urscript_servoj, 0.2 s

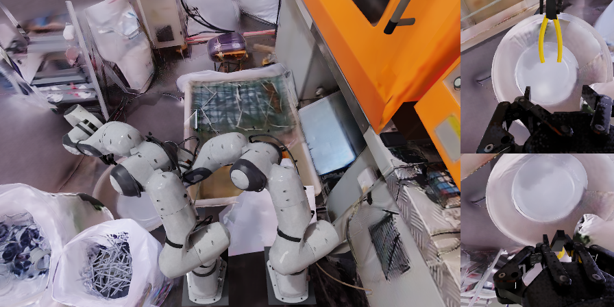R joints 26 43 31 -99 -35 164 4, 432 466 426, 17 47 -87, -94 35 0, 31. L joints 28 37 23 -82 -20 101 -18, 486 621 483, -8 -24 -97, -94 34 0, 85. Camera -187 46 1520, 55 1 -83, -1 -100 -3
servoj([0.4552, 0.7568, 0.5492, -1.7262, -0.6064, 2.8596, 0.0755]) # right
rq_move(164) # right
servoj([0.4814, 0.6390, 0.3939, -1.4231, -0.3454, 1.7671, -0.3220]) # left
rq_move(7) # left

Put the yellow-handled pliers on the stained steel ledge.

servoj([0.4424, 0.7370, 0.5484, -1.7241, -0.5999, 2.8332, 0.0623]) # right
rq_move(255) # right
